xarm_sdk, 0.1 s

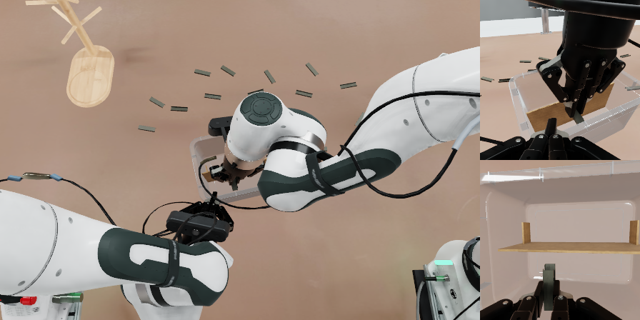R 210 46 111, -3 15 -99, 22 -96 -15, 15. L 154 92 145, 86 -19 -47, -22 -97 -1, 1. Camera -93 20 1037, 36 1 -93, -1 -100 -1
right.set_servo_cartesian([210.4, 45.6, 111.4, -171.2, 0.0, 13.1])
right.set_gripper_position(148)
left.set_servo_cartesian([154.2, 91.7, 144.8, -179.2, -61.7, -13.7])
left.set_gripper_position(6)

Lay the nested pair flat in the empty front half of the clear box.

right.set_servo_cartesian([213.3, 62.6, 68.8, -170.6, 0.1, 12.9])
right.set_gripper_position(0)
left.set_servo_cartesian([153.2, 89.0, 130.5, -179.7, -61.8, -13.3])
left.set_gripper_position(1)
